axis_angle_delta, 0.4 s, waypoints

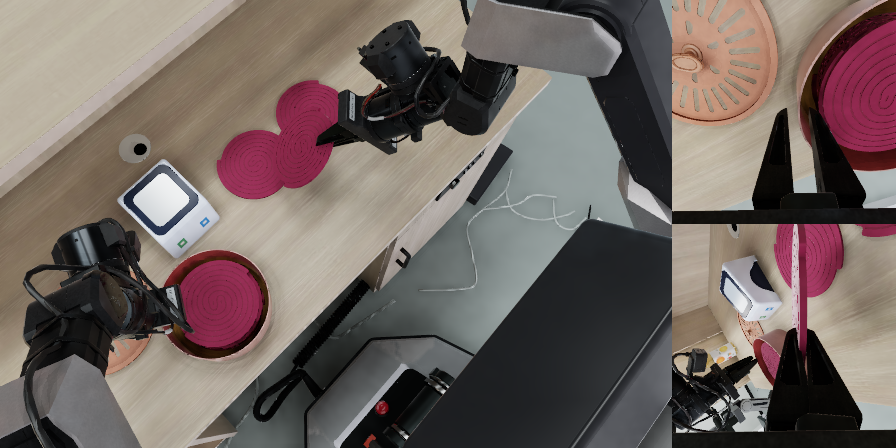R 424 -206 121, 59 49 -64, -51 -40 -76, 4. L 441 130 71, 11 -7 -99, -56 -83 0, 13. Camera 171 62 856, 21 -24 -95, -75 -66 0

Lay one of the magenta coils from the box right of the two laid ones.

right position: 2.5 -7.5 -0.5; rotation: -0.48 0.45 -0.75 6.9; gripper: 0.0
left position: -1.5 -3.0 1.0; rotation: -0.50 -0.44 0.75 0.8; gripper: 1.9
